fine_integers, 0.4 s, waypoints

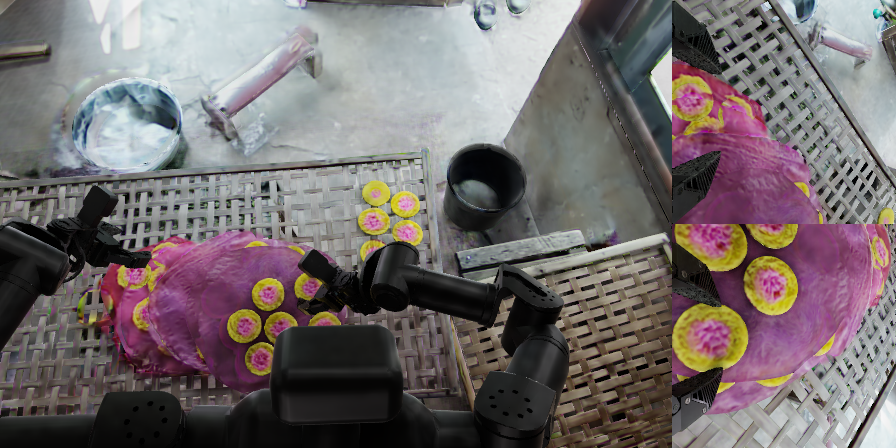R 342 74 32, 26 49 -83, 84 -53 -5, 72. L 410 461 160, 34 -24 -91, -57 -82 0, 87. Camera 31 -18 1283, 36 2 -93, 1 -100 -2
34222,7375,3233,-24058,-13009,-6916,7157,40958,46107,16017,28103,-8824,6186,8735

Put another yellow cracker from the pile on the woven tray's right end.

34577,7295,5102,-24002,-12946,-6990,6830,41016,46017,16076,28087,-8830,6192,8760
